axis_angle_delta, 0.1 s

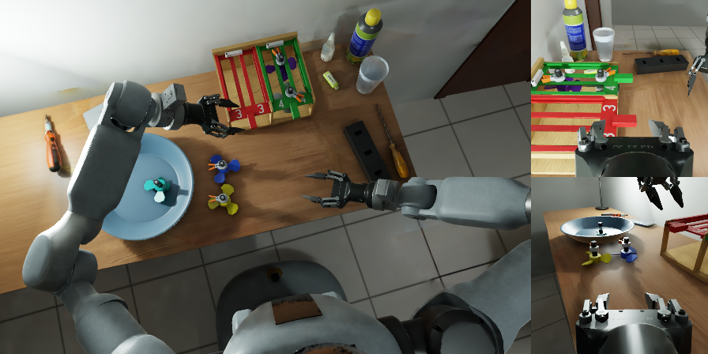R 354 -119 62, 38 82 -43, 91 -42 0, 55. L 549 26 157, 4 -77 -64, -100 -5 0, 67. Camera 160 34 1109, 22 -4 -97, -19 -98 0

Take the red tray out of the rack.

right position: 0.0 0.0 0.0; rotation: 0.28 -0.61 0.74 0.1; gripper: 5.6
left position: 0.0 0.0 -0.3; rotation: 0.78 -0.30 0.56 0.2; gripper: 6.8
